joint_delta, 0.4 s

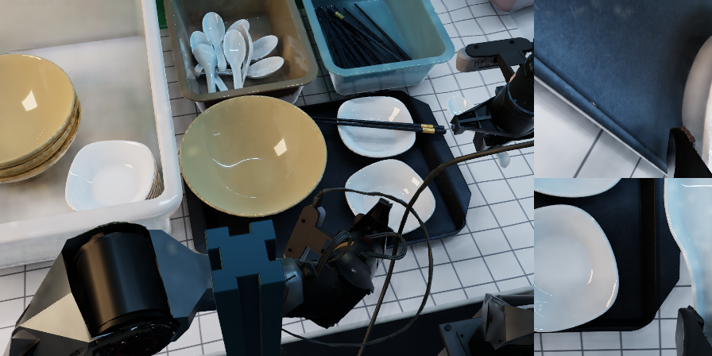R joints -14 70 -54 2 68 -10, 234 -336 156, 20 -1 -98, -3 -100 1, 13. L joints -80 118 -71 -98 -31 -15, 182 -174 43, 57 -48 -67, 48 -47 74, 24. Camera -148 48 763, 53 -11 -84, -20 -98 0

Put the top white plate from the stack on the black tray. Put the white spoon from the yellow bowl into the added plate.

R543491517493496549487 L496312646546554486501
